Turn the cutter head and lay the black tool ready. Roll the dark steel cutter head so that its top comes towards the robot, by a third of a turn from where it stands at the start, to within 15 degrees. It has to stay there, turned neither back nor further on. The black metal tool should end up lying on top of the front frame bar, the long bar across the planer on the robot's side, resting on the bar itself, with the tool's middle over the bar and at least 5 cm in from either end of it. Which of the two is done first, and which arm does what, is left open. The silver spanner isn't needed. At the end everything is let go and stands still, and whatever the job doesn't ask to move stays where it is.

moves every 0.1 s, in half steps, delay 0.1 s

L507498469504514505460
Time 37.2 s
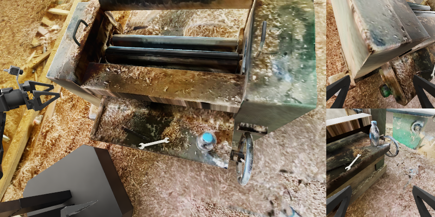C568 R431629220581537546549500413099e335640152 L370629323566562542572462442099e288641261

L518498439508530510460
L516494446506524506460e466500533
L515500451508524507479e467498548
L526500445513534510495
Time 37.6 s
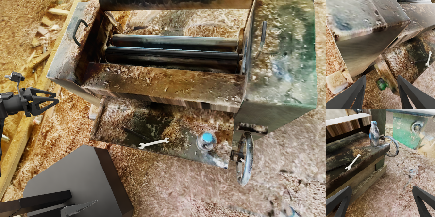C568 R431629220581537546549500413099e335640152 L373628315569564535566466432046e286641262

L524500449508526507500
L532504450506526506500
L544506445507532509500e506492548
L537506457505526508500e506490552
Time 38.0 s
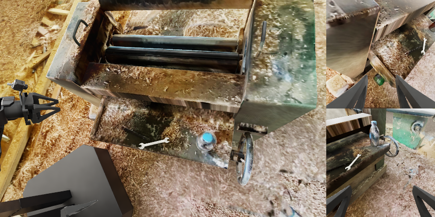C568 R431629220581537546549500413099e335640152 L378629305571565526553474420043e284641268

L542508472510526511500
L554512467508532510500
L549512469507526509500
L547516479508524510500
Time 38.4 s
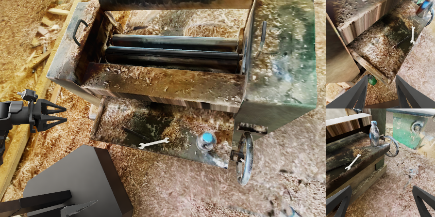C568 R431629220581537546549500413099e335640152 L387629297572568515538480410043e287639276

L556524473509530512500
L548520482506524510500e532480552
L550518486506524510500e537476555
L556526484511532513500
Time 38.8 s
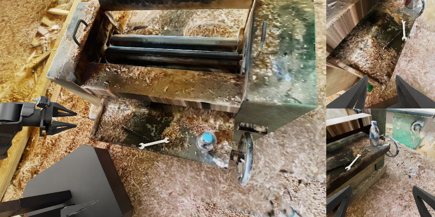C568 R431629220581537546549500413099e335640152 L396631293570571506524485404043e295636283

L547522491507522511500
L551522493507522509500
L558532485507530511500
L545532492506522513500
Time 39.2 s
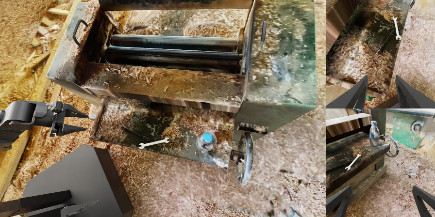C568 R431629220581537546549500413099e335640152 L406634289566575497506491401043e302632290

L548524501508522510500e547460547
L555534493509530512500e555452549
L542534504511522513500
L546530509507520511500
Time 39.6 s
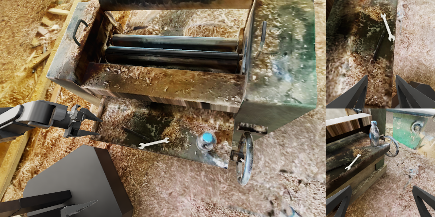C568 R431629220581537546549500413099e335640152 L416638287561579490488497401043e312624297

L550542497508530514500
L538544502507520516500
L544534505504518512500
L547538488506526510500
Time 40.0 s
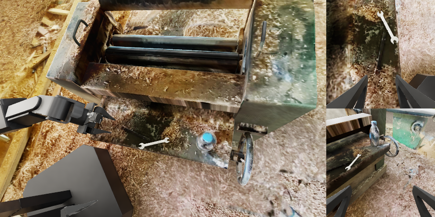C568 R431629220581537546549500413099e335640152 L425643288554583485472501404043e322616302

L540542491506522513500
L532534498504512509500
L521540501500504507500
L513544498502504508500
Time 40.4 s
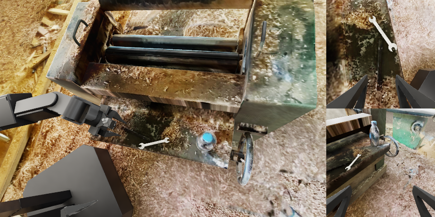C568 R431629220581537546549500413099e335640152 L433648286549585480460502408043e331608303

L511534497503504507500
L513522498
L513514498503502502500
L509516496503504502500
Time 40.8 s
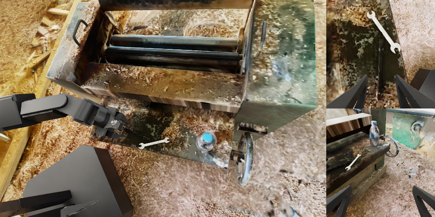C568 R431629220581537546549500413099e335640152 L435654286547586480459501409043e335605301

L509516496
L508516498502504504500
L507512500
L504506500
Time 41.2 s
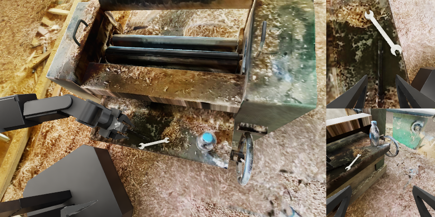C568 R431629220581537546549500413099e335640152 L436656285546586479457501410043e337603301

L502504501
hold
hold
hold
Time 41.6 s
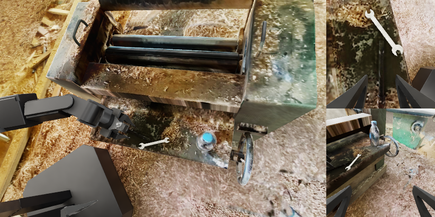C568 R431629220581537546549500413099e335640152 L437657285546586479457501410043e338602300

hold
hold
hold
hold
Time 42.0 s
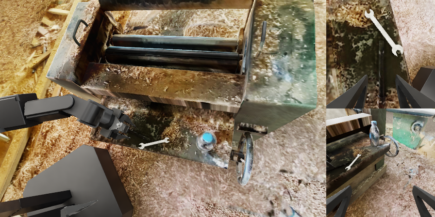C568 R431629220581537546549500413099e335640152 L437657285546587480457502410043e339602300

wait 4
L503512499
L504522500
L503528499499498502500
L500520500
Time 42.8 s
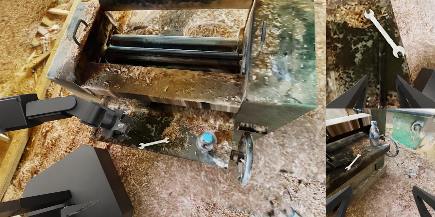C568 R431629220581537546549500413099e335640152 L438659285546586480457502410043e340601300

L499516502
L502514501
L502514501
L501516498
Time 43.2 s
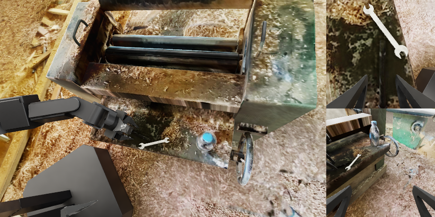C568 R431629220581537546549500413099e335640152 L438662285546586480457502410043e342600298

L501518498
L500514500
L499508502
L497506501
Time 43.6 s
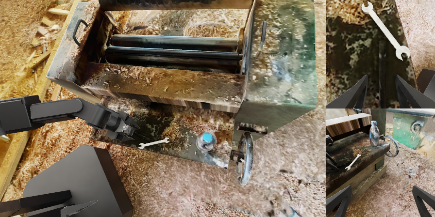C568 R431629220581537546549500413099e335640152 L439664285546586480457502410043e343598297

L496506500
L496506500
L496506500
L497506498
L498504499
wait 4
L497502501499500502460
L498502499499500502460
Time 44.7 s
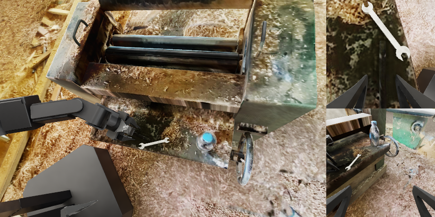C568 R431629220581537546549500413099e335640152 L439664284546586479456502410037e344598297

L499502506500498500470
L498502508500498500490
L499500506500498500492
L501498505500498500492
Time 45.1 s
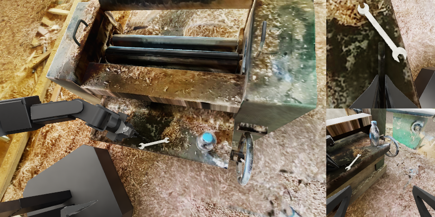C568 R431629220581537546549500413099e335640152 L439664283546586479456501410009e344598297

L501498505500498500492
L499452506
L496406507
L500368512496494491492
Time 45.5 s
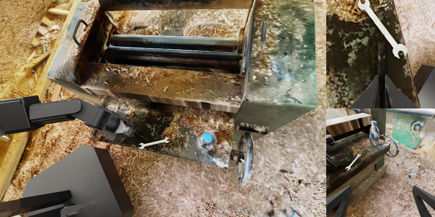C568 R431629220581537546549500413099e335640152 L437661284541589481457501410009e343599298

L505354515497490486492
L504350512498488485492
L499356521498488487492
L490370543497488489492
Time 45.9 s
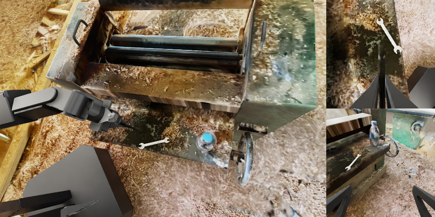C568 R431629220581537546549500413099e335640152 L435638289543589485465501406009e337602303

L485380568499484490492
L488406579499486490492
L496418577501490487492
L495434574501490491492e485462549
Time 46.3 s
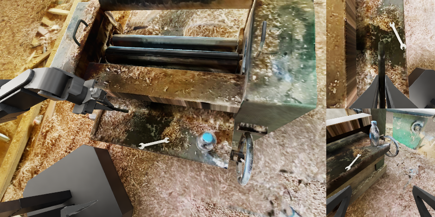C568 R431629220581537546549500413099e335640152 L432624300545588489475501403009e333601308

L496454546500494493492e485468540
L495470560506494494492
L497484559500492496492
L497488571499490497492
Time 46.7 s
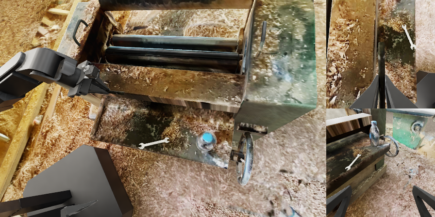C568 R431629220581537546549500413099e335640152 L431619311548587492481501402009e331596315

L496488561501492498492
L498500555499494497492
L503510541e495476520
L500516542e496476519
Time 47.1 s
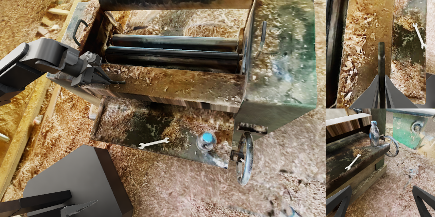C568 R431629220581537546549500413099e335640152 L430621320549587493485501401009e329593318

L496512546
L500504535501496498492
L503502518
L503500511
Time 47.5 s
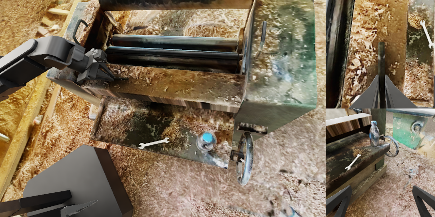C568 R431629220581537546549500413099e335640152 L430626326549587493487499401009e329591320

L504502509
L502502508
L502504508
L500508507
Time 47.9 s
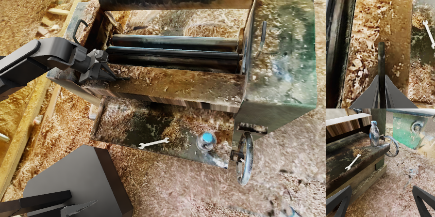C568 R431629220581537546549500413099e335640152 L431627327550586493487500401009e329591320

L499510506
L498508503
L498504503
L497504501
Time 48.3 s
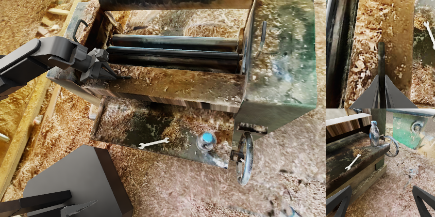C568 R431629220581537546549500413099e335640152 L431627328551586494487501401009e329590320

L497504501
L497504501
L499504502
L499504502
L499504502
L497504501
L497504501
L492474509498492499540
L489446519496482495540
L495438525492474486540
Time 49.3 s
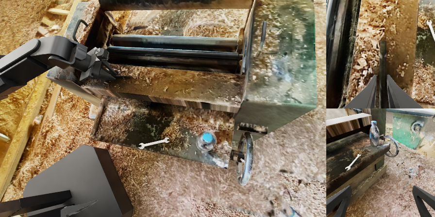C568 R431629220581537546549500413099e335640152 L430627330549587496491501400026e329590320

L506438529491470480540
L512452531490468482540
L514464534490468482536
L516476535490468482519
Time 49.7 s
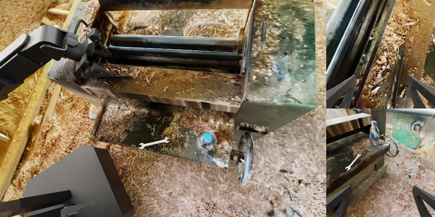C568 R431629220581537546549500413099e335640152 L429620338555583504515495401086e327592320

L516486535489466484507
L518496529489466484500
L519504527488468486500
L518510529488468486500
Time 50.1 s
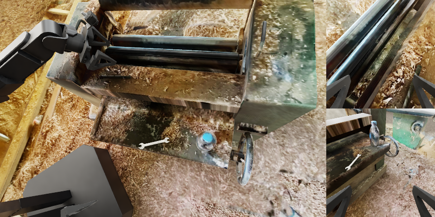C568 R431629220581537546549500413099e335640152 L432618348561578514539486409099e328593319

L517512534487464487500
L518510532488466486500
L520510528488466486500
L520504528486466485500
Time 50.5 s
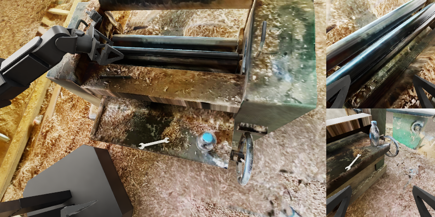C568 R431629220581537546549500413099e335640152 L433625356561575525559477423099e331594316

L521500524489470484500
L518496513491480488500
L516500505491488492500
L518498506493492491500
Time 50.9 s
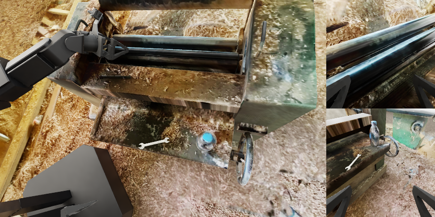C568 R431629220581537546549500413099e335640152 L434629362560573534571471436099e335592314

L519494504493492491500
L517492503493494491500
L520492498493494491500
L519490500495494492500
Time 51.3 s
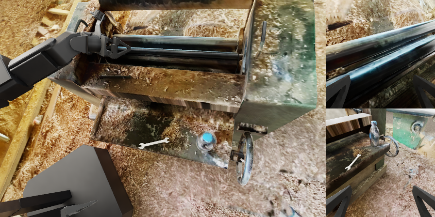C568 R431629220581537546549500413099e335640152 L434632365559572536574468441099e337590313

L519490500495496492500
L517488499495496492500
L515486495494496494500
L517480491495500492500
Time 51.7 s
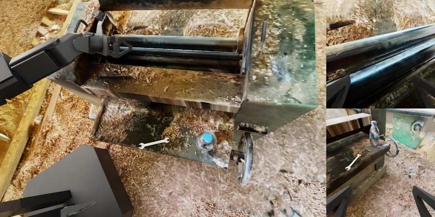C568 R431629220581537546549500413099e335640152 L434634366558572537576468444099e338587313

L521476489496502491500
L520474491498500492500
L519474492497500493500
L519478492499502495500
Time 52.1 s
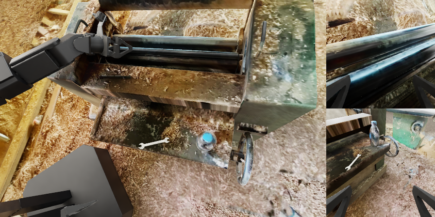C568 R431629220581537546549500413099e335640152 L434635366559572536576466445099e339587313

L514480497
L503494499
L497506498
L497504501
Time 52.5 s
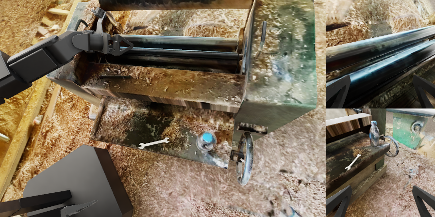C568 R431629220581537546549500413099e335640152 L437631365561571536575464444099e340585314

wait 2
Le497478517
Le497452528
L488496521519504511500e503432530
L485492528510500506500e510418527
L489496519510498506500e514430515
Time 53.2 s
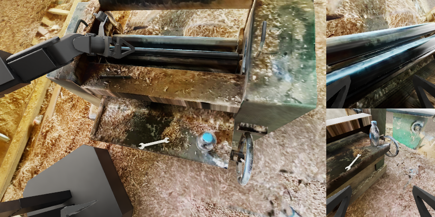C568 R431629220581537546549500413099e335640152 L438633362563571531573459446099e340580316

L491496518512498507500e514446508
L487496522512498507500
L482496531512498507500
L482498526505496503500
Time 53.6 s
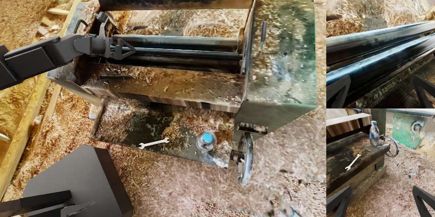C568 R431629220581537546549500413099e335640152 L439632361563571532573461444099e342574317

L486500520505496503500
L492498514505496503500
L493500512
L493500512
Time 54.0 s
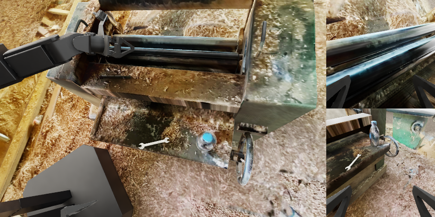C568 R431629220581537546549500413099e335640152 L438632363562571533574462444099e341573318

L495498509
L496498507
L496500507
L496498507
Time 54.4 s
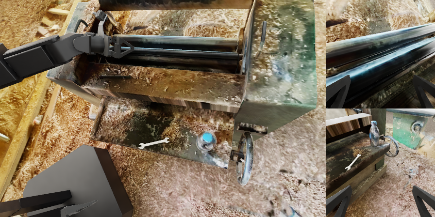C568 R431629220581537546549500413099e335640152 L437632363561571535574464444099e341573317

L497498505
L498500503
hold
hold
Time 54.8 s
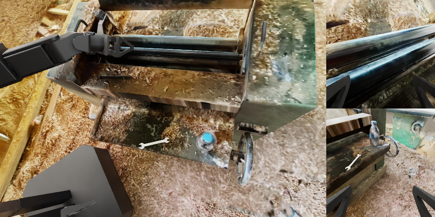C568 R431629220581537546549500413099e335640152 L437632364561571536575464444099e341573318

hold
L500510512502492492500
L499522525504484486500
L493538508497488493500
L496542479495496501500
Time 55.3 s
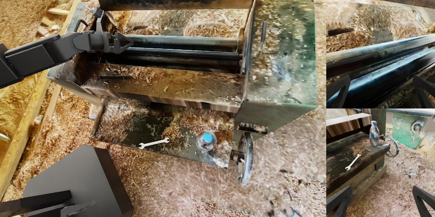C568 R431629220581537546549500413099e335640152 L436632369562566542576461448099e342573317

L508540451492506502500
L514550434489510503500
L509562431486508503500
L506570424484508507500
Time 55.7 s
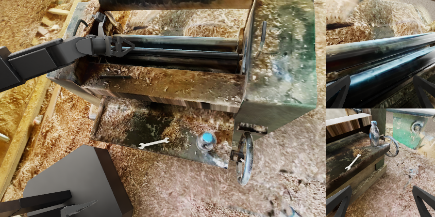C568 R431629220581537546549500413099e335640152 L437635367562566541576460449099e342574316

L501574421483510509500
L497576419481510512500
L493580419479510511500
L487584420480508514500
